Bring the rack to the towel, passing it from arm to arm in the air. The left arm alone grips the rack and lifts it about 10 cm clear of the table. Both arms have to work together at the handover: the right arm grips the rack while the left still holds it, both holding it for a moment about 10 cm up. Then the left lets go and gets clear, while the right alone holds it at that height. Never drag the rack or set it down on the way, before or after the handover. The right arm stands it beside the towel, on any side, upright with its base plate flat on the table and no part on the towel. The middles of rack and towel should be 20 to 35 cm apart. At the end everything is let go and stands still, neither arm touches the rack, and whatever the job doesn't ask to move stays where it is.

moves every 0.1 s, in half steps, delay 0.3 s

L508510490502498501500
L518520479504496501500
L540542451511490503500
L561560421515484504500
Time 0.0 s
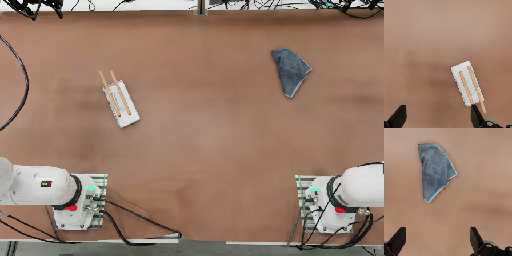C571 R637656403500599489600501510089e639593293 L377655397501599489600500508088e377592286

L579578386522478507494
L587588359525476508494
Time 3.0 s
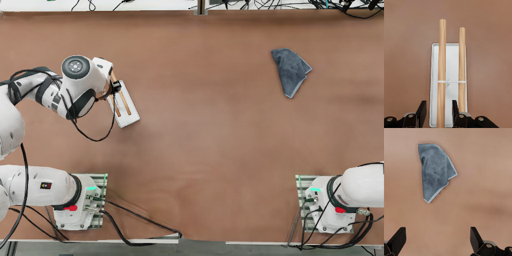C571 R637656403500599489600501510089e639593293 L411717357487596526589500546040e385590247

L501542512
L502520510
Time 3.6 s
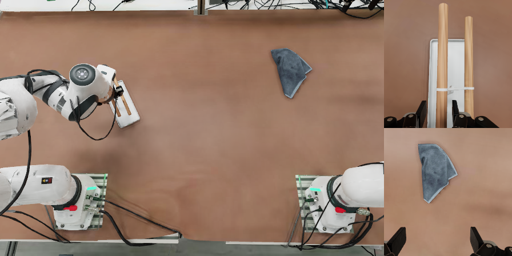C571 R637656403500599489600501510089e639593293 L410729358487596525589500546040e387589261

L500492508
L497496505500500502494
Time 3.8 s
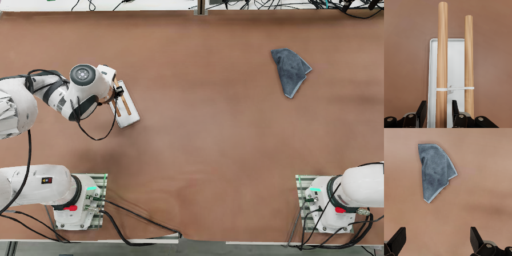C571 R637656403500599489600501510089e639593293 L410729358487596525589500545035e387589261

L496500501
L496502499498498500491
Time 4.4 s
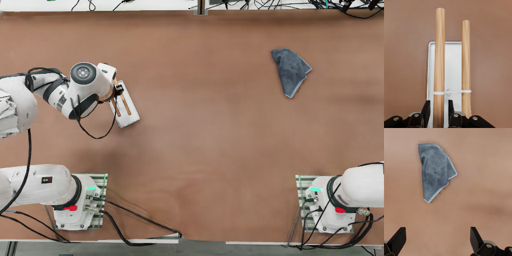C571 R637656403500599489600501510089e639593293 L410728359487596526589500546024e387589261

L502502500500500500484
L502502500500500500484
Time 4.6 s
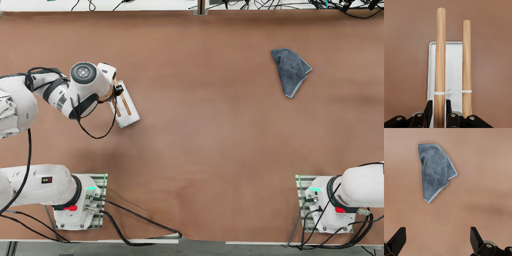C571 R637656403500599489600501510089e639593293 L410728359487596525589500546016e387589261

L502502500500500500484
L502494500
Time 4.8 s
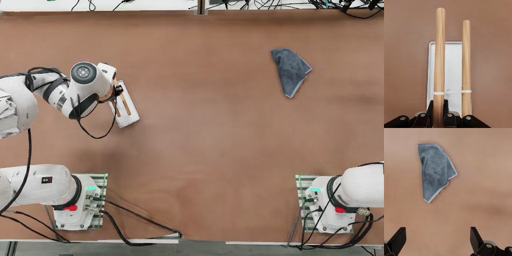C571 R637656403500599489600501510089e639593293 L410728359486596525589501546016e387589261

L502486500
L502464500
L502442500
L502412500
L502384500
R485502499502496501500 L509360502507512496490
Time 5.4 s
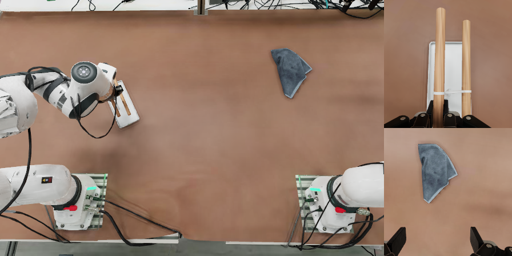C571 R637656403500599489600501510089e639593293 L409728359486596524589502546016e387589261

R473504498505492505500 L515348501509520496490
R437508495511480510500 L538358503509536496490
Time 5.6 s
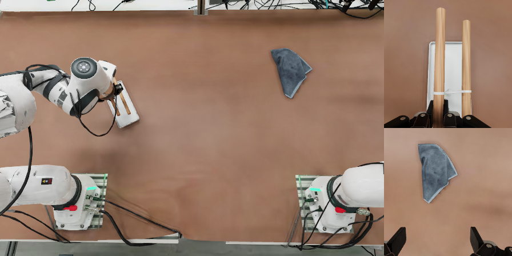C571 R637656403500599489600501510089e639593293 L410724360485597522588503547016e386589258

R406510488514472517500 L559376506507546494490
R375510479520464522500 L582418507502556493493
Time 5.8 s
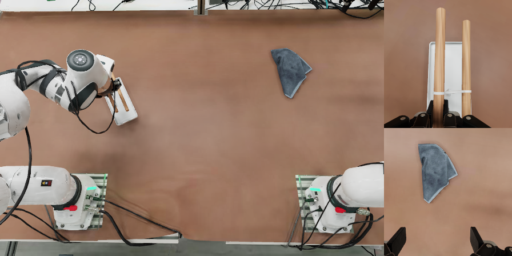C571 R636656403500599489599501511089e639593293 L410715361485596523590503544016e385589252

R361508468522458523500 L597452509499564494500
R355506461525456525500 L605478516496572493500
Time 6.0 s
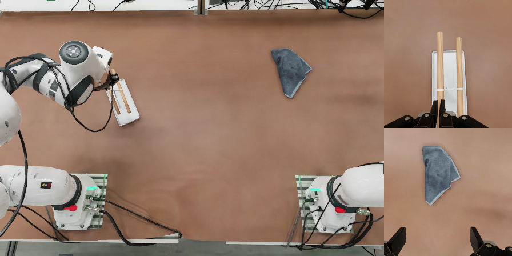C571 R631657405498600492598504517089e638593292 L413705363487595527594503534000e383590246

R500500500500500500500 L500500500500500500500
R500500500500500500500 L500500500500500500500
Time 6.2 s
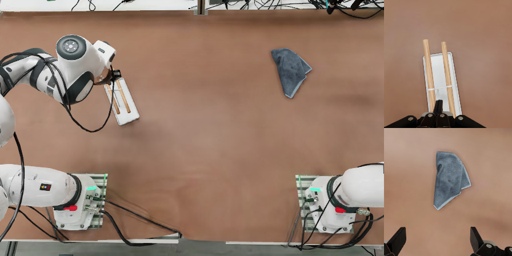C571 R620659405493600496596508528089e637592289 L418700365491595530598503520000e382590245

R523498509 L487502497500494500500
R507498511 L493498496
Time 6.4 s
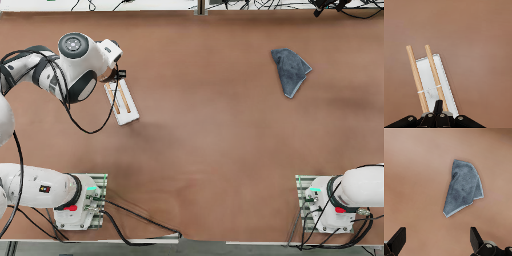C571 R611660403489599499593511536089e637591287 L423698365494595531600504508000e381590246

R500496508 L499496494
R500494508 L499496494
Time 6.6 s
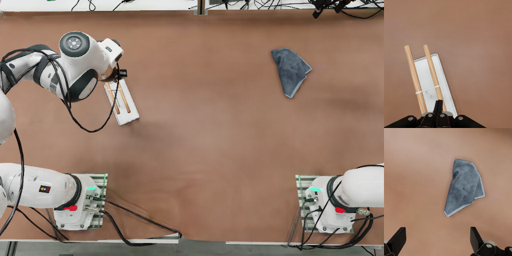C571 R614660403490599498594510533089e637591286 L422699366493595530599504512000e381590246

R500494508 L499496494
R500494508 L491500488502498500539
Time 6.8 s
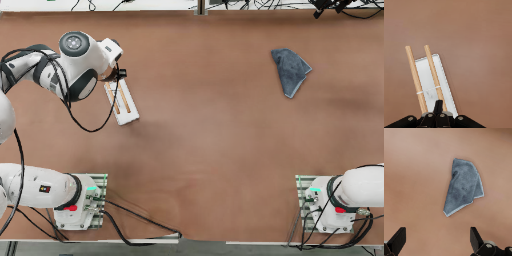C571 R614660403490599498594510533089e637591286 L422699366493595530599504512000e381590246

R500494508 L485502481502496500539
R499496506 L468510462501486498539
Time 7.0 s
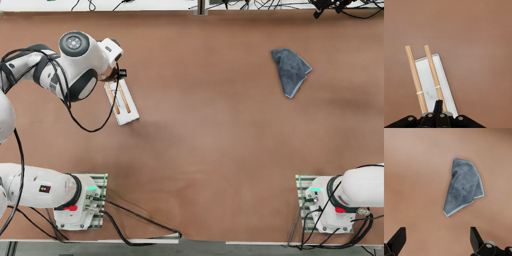C571 R614660403490599498594510533089e637591286 L422699366493595530599504512000e381590246

R499498504 L452516446501476498525
L441538442501460494511
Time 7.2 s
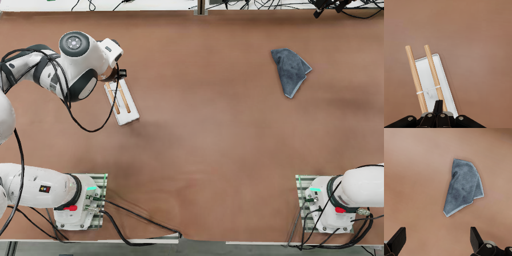C571 R614660404490599498594510534089e637591287 L422699365493595530599504512015e381590246

L435554444502450493500
R501500496 L445580468504456493500
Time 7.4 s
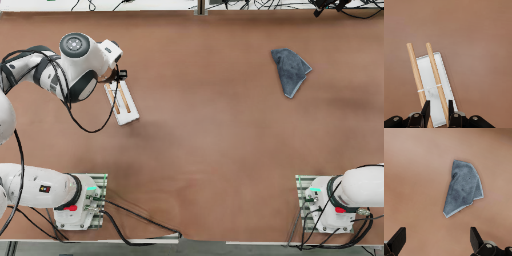C571 R614659405490599499594510534089e637591287 L420702363491596528599504516040e381590246

R501500496 L462598495504466493500
R501498496 L474604512504480493500
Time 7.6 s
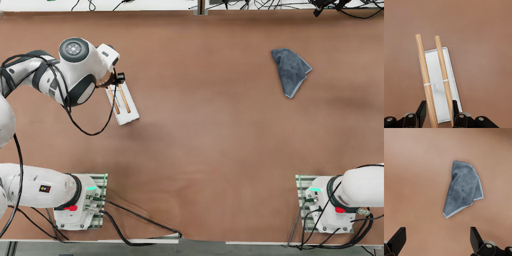C571 R614659405489599499594510534089e637591287 L415705360488596526596504528040e382590244

R501498496 L485610524501490494500
L495594524499494494500
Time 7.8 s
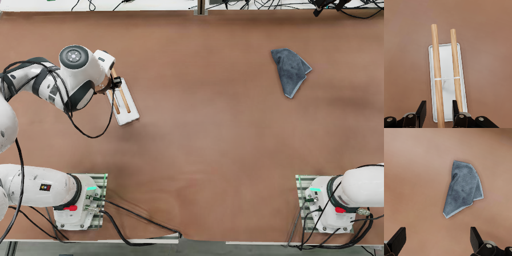C571 R614660405490599499594510534089e637591288 L411711358487596526593503537040e384590245

L503576520499498494500
L507546513499498494500
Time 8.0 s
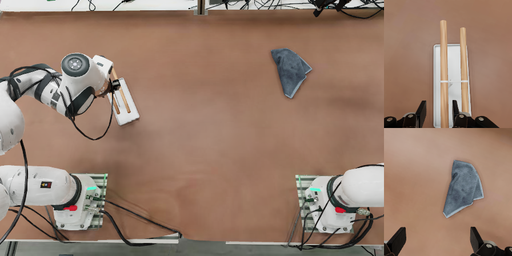C571 R614659405490599498594510534089e637591288 L409718359486595527591502540040e386590251

L511520512
L511502512503500495495
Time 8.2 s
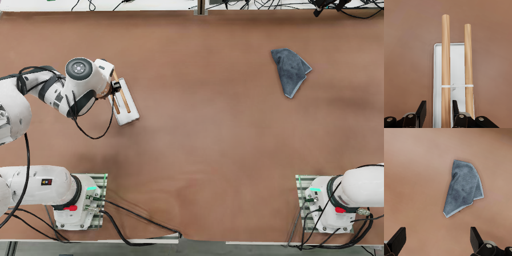C571 R614659405490599498594510534089e637591288 L408725360486596526591502541040e387589258

L509496510505500497495
L506496509503500497493
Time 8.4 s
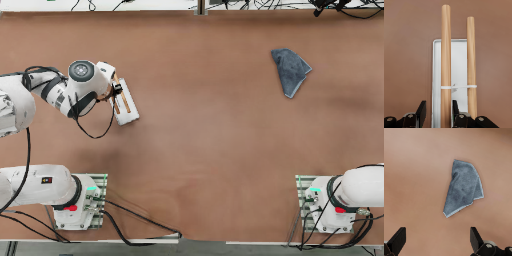C571 R614659405490599498594510534089e637591288 L408728360487596524591502541040e387589262

L506498507
L503498505503500497494
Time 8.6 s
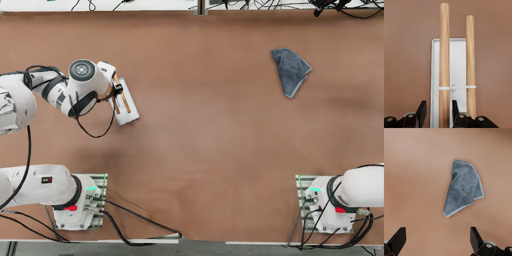C571 R614659405490599498594510534089e637591288 L409728361487596525591502541035e387589263

L503500503
L500500502502498500491
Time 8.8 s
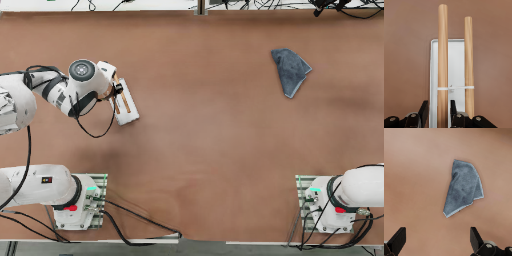C571 R614659405490599498594510534089e637591288 L409728361487596525591501541033e387589263

L498502499500498500495
L498504499500500500471
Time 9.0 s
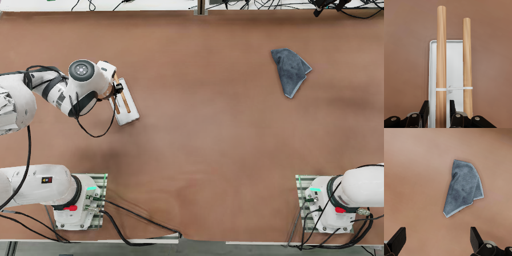C571 R614659405490599498594510534089e637591288 L410727362488596526591500541029e387589263

L498504499498500500476
L500504498498500500477
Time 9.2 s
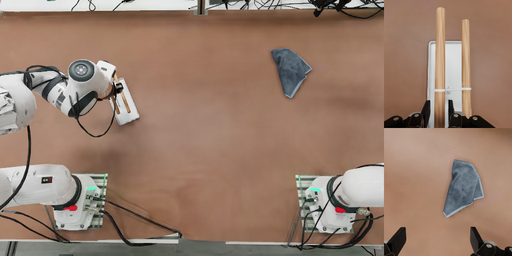C571 R614659405490599498594510534089e637591288 L410727362488596527591500542024e387589263

L498504499498500500485
L498504499498500500484
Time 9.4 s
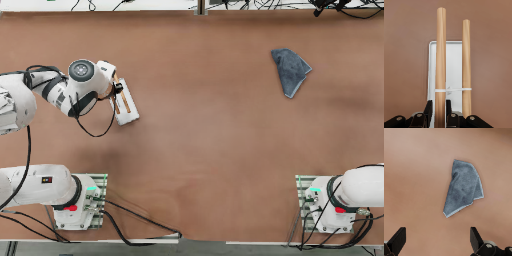C571 R614659405490599498594510534089e637591288 L409727362488596527591500542015e387589263

L498504499498500500484
L498504499
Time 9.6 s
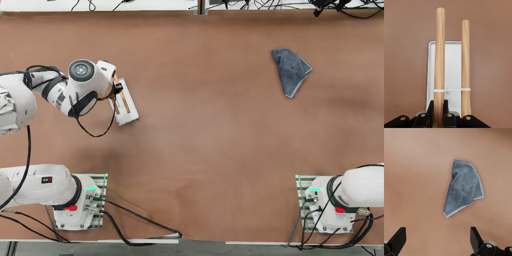C571 R614659404490599498594510534089e637591287 L409727362488596527591500542015e387589263

L498504499
L498504499
L498504499
L498504499
L498504499
L498504499
L498504499
L498504499
L498496499
L500488498
L499466496
L500444498
L501412498
L506382499
R489502498502496501500 L517354502508510498490
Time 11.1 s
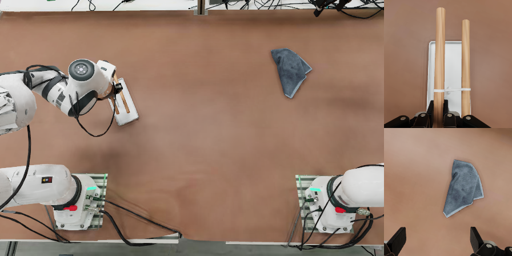C571 R614659404490599498594510534089e637591287 L409727362487596525591501542015e386589262

R477502497503494503500 L526336504512520497490
R449504494508484508500 L549340507513534495490
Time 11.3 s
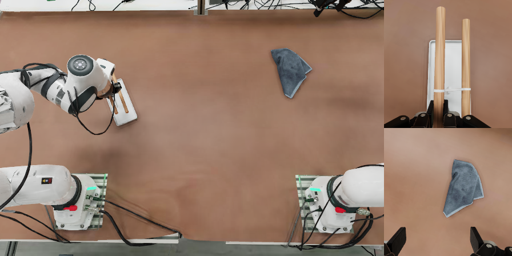C571 R614659404490599498594510534089e637591287 L408725362487597521590503542015e386589260

R420506493513478513500 L570354508513544493490
R393508491517470520500 L594388512510556491490
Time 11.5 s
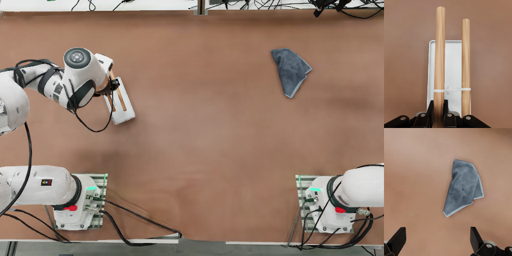C571 R614659404490599498593510535089e637591287 L408717363486597521592505539015e385589255

R377510485520466524500 L611418514506562492490
R373510484521464526500 L620442520504570491490
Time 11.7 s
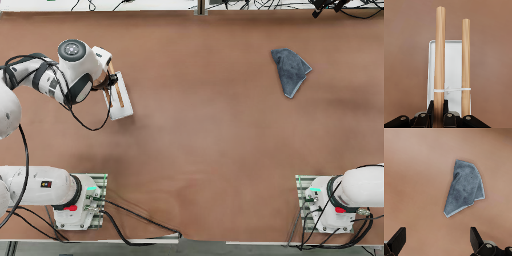C571 R610660404489599499591511540089e636591286 L410708364488596524595505530015e384589250

R372510482521464526500 L624458526502574489490
R373510484521464526493 L630466534502578489490
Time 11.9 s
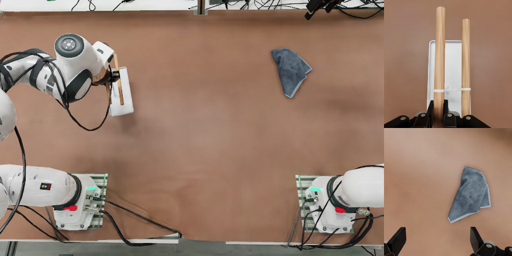C571 R604661403485599502588512546089e635590285 L414704365490596526598504520015e382590248

R373510486521464528493 L632472544501582487490
R373510486521464528487 L638474551501584487490
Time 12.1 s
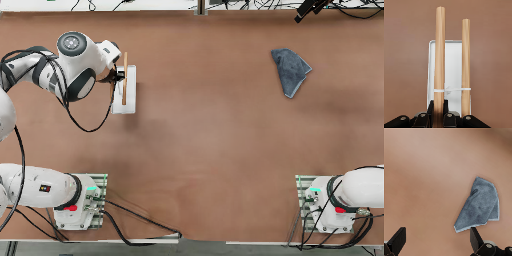C571 R592662401478597505580515558089e634590282 L422702366495596528600505497015e381589250

R373510488521464528494 L640472552501586487490
R375510487521466526488 L643470556501586487490
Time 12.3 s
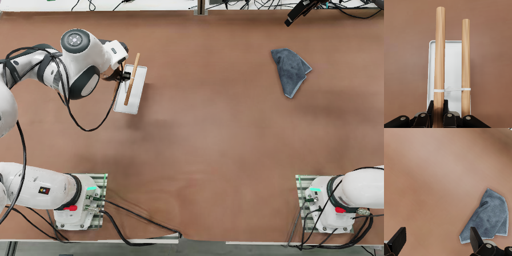C571 R582663400472596507573516566082e634589280 L429702368501596527597505477015e381589254

R375510487521466526494 L645468555501588487490
R374512489521466526488 L650466556501586487490
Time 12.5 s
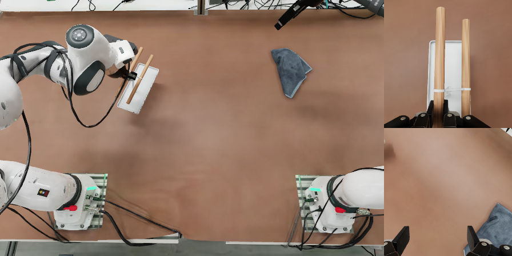C571 R573664399466593509565517574075e633589279 L437702371507597525590504456015e382589261

R374516491519464526493 L649464554502584489490
R373520494519464526488 L652462551502582489490
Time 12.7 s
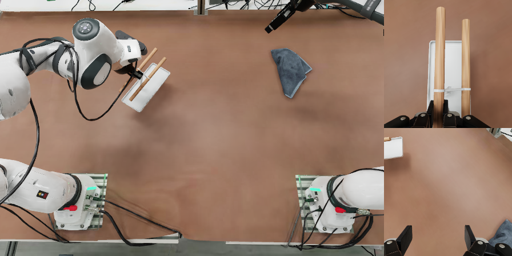C571 R564665397460591510556516581069e632589279 L445703374513597521578503437015e383589268

R370526501519464526493 L656460549500580490490
R369534505517466529488 L657458546500576490490
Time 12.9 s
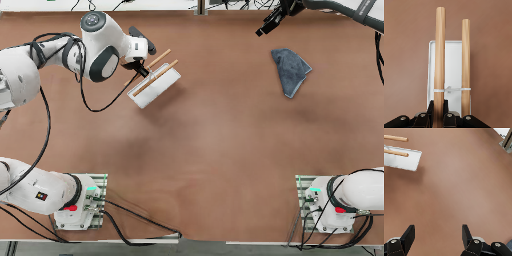C571 R555666395454588510547514587063e631589279 L453704378518597517562503422015e386590275

R368540509517466529494 L661458543499572488490
R373548512517466527488 L664458540499564488490
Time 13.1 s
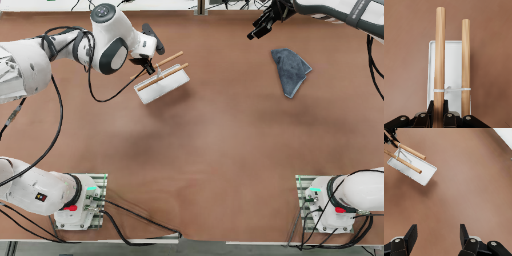C571 R547667393448585510537512592057e630590280 L461704382521597513545502411015e389592282

R378552513517466527493 L665456536499558488490
R389552517514470525489 L654456531499546488490
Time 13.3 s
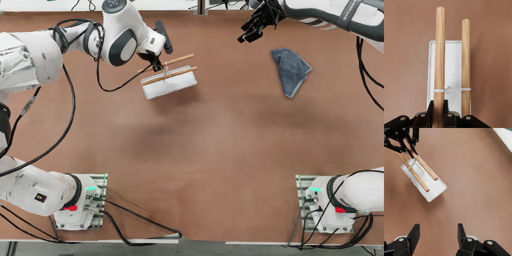C571 R538670391443581508527509596051e629590282 L469704385522597508527502404015e393595289

R400550522512472526495 L642454527500538490490
R422538527509480520500 L614452520502524491490
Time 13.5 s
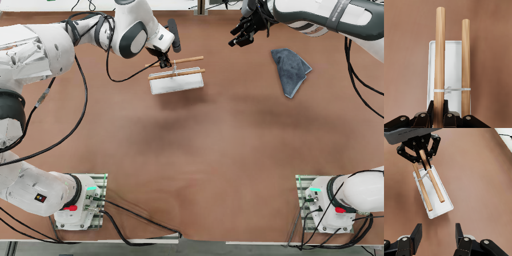C571 R530674390438578506517505598045e627592285 L479705388524597504513501401015e397598295

R440528531507488519500 L592452513502516493490
R454512532504496516500 L565450505504510493490
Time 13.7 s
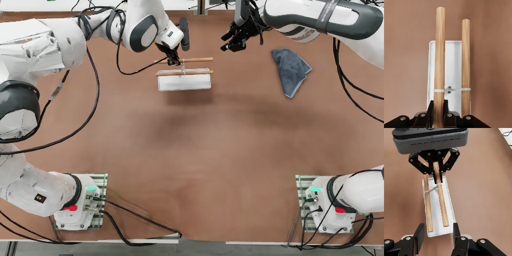C571 R524679389434575503508502600039e625593289 L487705390525597500504499400015e400602301

R464500529501500512500 L547448497505508495490
R472492527498502511500 L535446493505506495490
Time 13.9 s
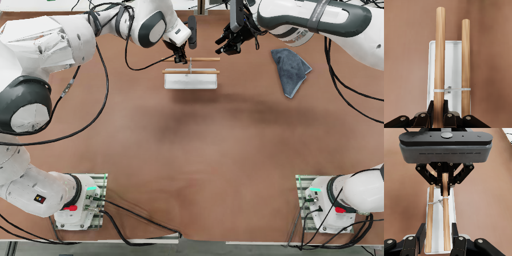C571 R521683389432574502502500600040e624595292 L493706392526596498500498400015e403605304

R473490525498502511500 L531444490505506495490
R475490525498502511500 L531446490505506495490
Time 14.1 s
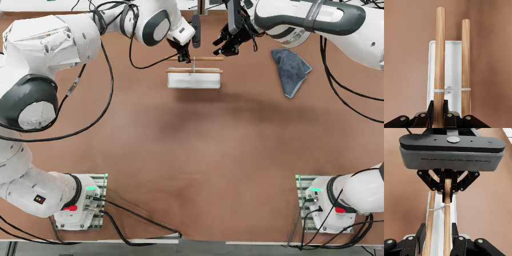C571 R520684389432573501501499600040e624595294 L495706393527596498500498400015e404606306

R475492523498502509500 L531446490505506495490
R479496522498502509500 L526452488503506495490
